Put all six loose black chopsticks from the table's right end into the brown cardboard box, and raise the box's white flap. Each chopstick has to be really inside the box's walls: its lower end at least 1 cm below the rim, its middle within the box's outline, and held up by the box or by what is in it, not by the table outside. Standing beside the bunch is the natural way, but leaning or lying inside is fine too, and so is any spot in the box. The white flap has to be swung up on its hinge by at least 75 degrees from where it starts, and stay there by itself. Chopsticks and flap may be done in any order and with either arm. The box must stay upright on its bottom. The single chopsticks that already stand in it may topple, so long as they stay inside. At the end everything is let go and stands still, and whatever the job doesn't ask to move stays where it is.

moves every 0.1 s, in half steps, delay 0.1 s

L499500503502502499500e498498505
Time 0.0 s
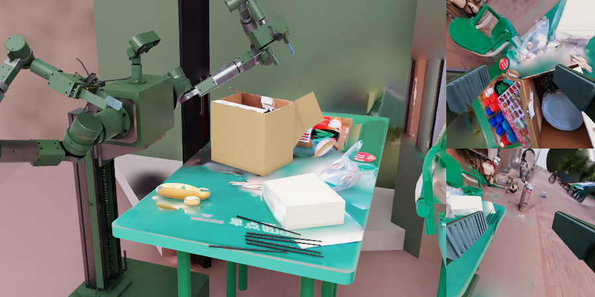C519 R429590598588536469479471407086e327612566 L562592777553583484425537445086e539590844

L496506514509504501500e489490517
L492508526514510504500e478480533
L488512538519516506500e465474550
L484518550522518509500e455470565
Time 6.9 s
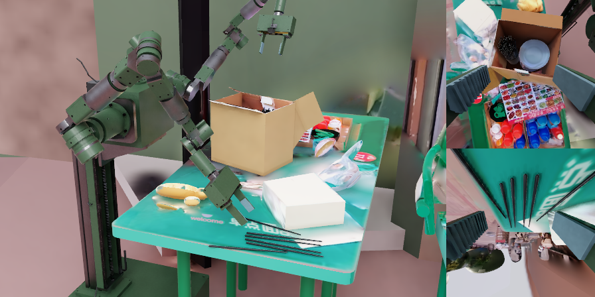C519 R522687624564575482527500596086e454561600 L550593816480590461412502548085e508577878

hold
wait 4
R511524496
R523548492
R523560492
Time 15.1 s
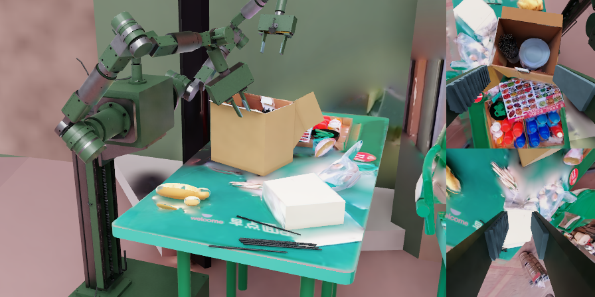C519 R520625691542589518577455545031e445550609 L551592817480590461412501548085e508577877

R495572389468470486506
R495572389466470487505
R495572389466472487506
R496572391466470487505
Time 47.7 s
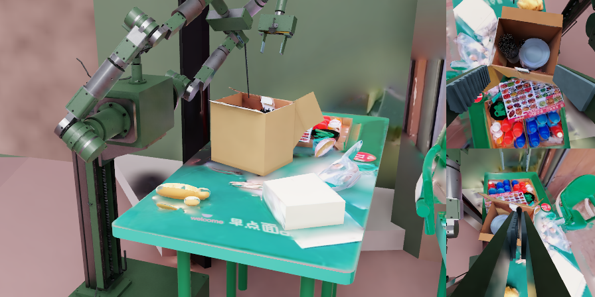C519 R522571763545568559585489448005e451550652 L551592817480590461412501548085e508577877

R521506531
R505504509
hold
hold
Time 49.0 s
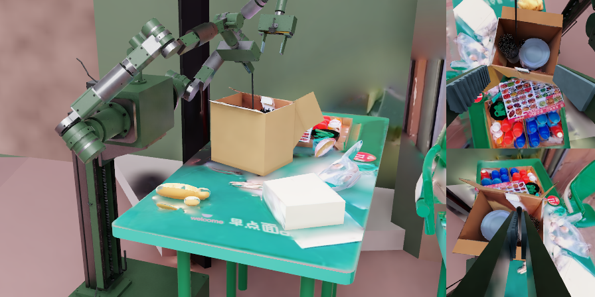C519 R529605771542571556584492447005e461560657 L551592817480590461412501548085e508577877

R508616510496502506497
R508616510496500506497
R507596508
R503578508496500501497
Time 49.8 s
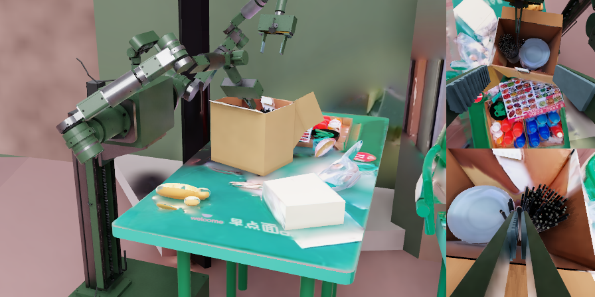C519 R532641774540576551584492446005e469572662 L551592817480590461412501548085e508577877

R499520503498500501514
R500506500498500501509
hold
hold
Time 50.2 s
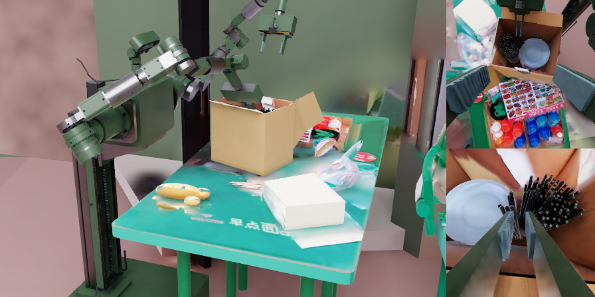C519 R531645774540577551584492446014e471574663 L551592817480590461412501548085e508577877

hold
hold
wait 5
R493478492
R485456482
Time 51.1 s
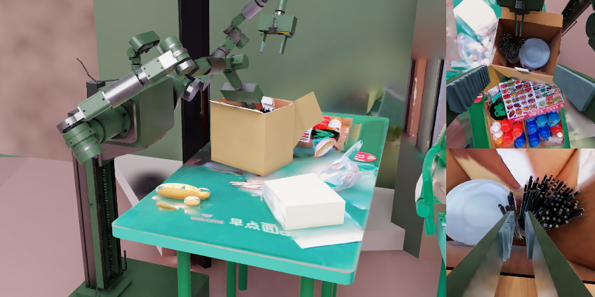C519 R531645774539577551584492447014e470573662 L551592817480590461412501548085e508577877

R481434471
R477422466
R475416464502500499507
R473414465500500500507
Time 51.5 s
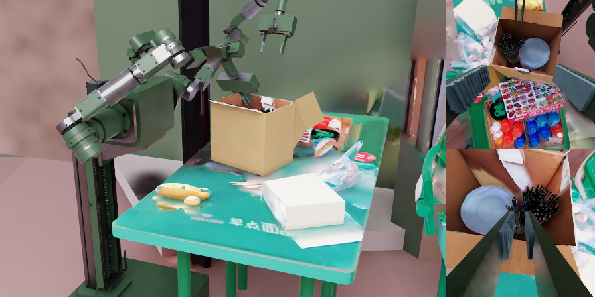C519 R527632769539577551584493446016e467566656 L551592817480590461412501548085e508577877

R475416464499500498521
R475420466501500497518
R479436471500500500518e483478470
R484448478500500500513e488486477
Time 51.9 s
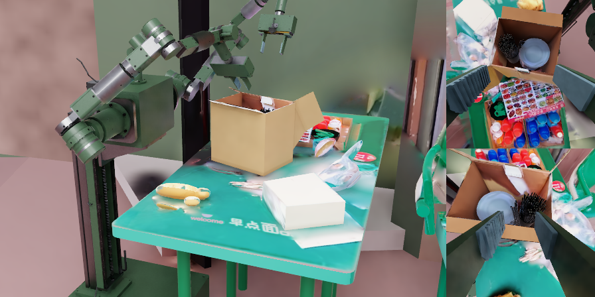C519 R521615762539576551584492447043e461559648 L551592817480590461412501548085e508577877

R492472488
R497492497
hold
hold
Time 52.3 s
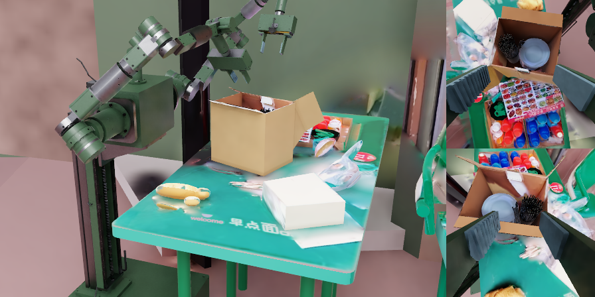C519 R519610760539576552584493447052e460557646 L551592817480590461412501548085e508577877

hold
hold
hold
hold
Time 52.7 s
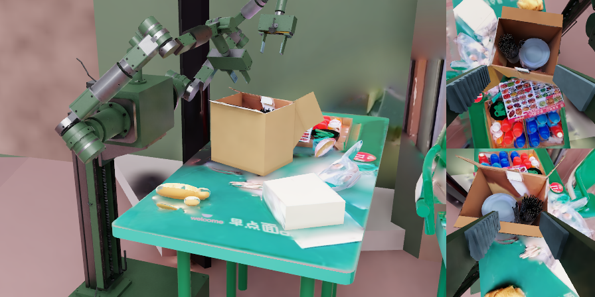C519 R519610760539576552584493447052e460557646 L551592817480590461412501548085e508577877

hold
hold
hold
hold
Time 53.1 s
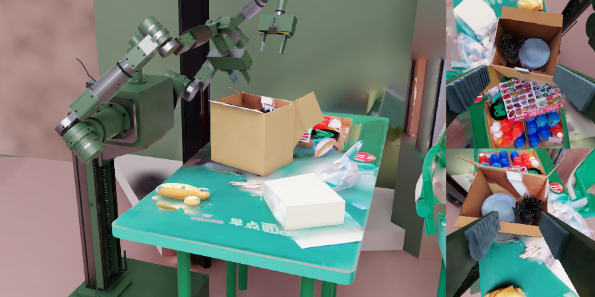C519 R519610760539576551584493447052e460557646 L551592817480590461412501548085e508577877

hold
hold
hold
hold
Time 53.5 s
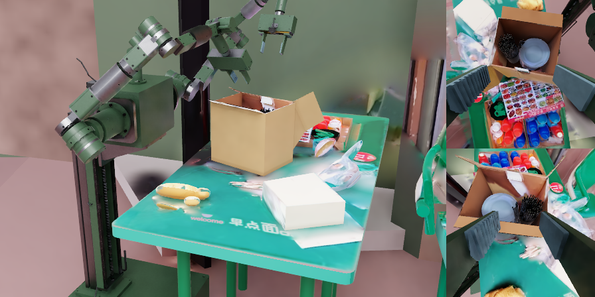C519 R519610760539576551584493447052e460557646 L551592817480590461412501548085e508577877

done
